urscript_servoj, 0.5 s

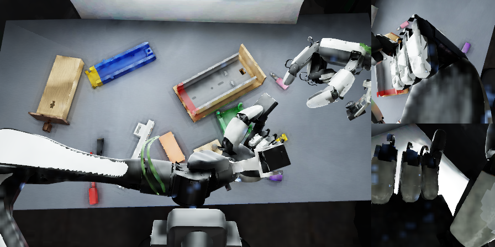R joints -32 -51 99 -80 59 80, 419 -226 249, -46 89 3, -81 -43 40, 57, tips 38 112 70, 39 31 79, 25 72 4, 39 72 -9, 54 69 -26. L joints 14 -91 41 -134 -47 -19, 371 -139 240, 99 -5 -11, -12 -53 -84, 18, tips 31 -91 68, 31 -49 68, 17 -69 6, 32 -69 -7, 46 -70 -20. Camera 155 8 867, 29 2 -96, 0 -100 -2
servoj([-0.5561, -0.8974, 1.7281, -1.4026, 1.0330, 1.4016]) # right
rq_move(109) # right
set_thumb([0.038, 0.112, 0.070]) # right
set_index([0.039, 0.031, 0.079]) # right
set_middle([0.025, 0.072, 0.004]) # right
set_ring([0.039, 0.072, -0.009]) # right
set_little([0.054, 0.069, -0.026]) # right
servoj([0.2484, -1.5833, 0.7073, -2.3368, -0.8191, -0.3368]) # left
rq_move(208) # left
set_thumb([0.031, -0.091, 0.068]) # left
set_index([0.031, -0.049, 0.068]) # left
set_middle([0.017, -0.069, 0.006]) # left
set_ring([0.032, -0.069, -0.007]) # left
set_little([0.046, -0.070, -0.020]) # left

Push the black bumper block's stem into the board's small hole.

servoj([-0.5120, -0.9191, 1.6768, -1.4823, 1.0272, 1.5465]) # right
rq_move(123) # right
set_thumb([0.038, 0.111, 0.070]) # right
set_index([0.039, 0.032, 0.079]) # right
servoj([0.2517, -1.5771, 0.6712, -2.2657, -0.7981, -0.4669]) # left
rq_move(255) # left
